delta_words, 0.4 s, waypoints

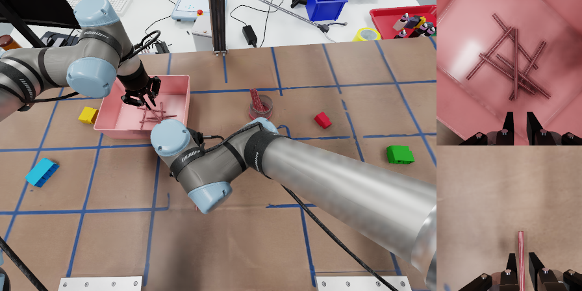R -114 669 182, 0 100 0, 100 0 2, 16. L -263 564 414, 0 100 0, 78 0 63, 15. Camera 704, -5 91 41, 100 5 0

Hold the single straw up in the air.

R right 2 down 21 away 14 open 1 L down 84 away 2 open 1
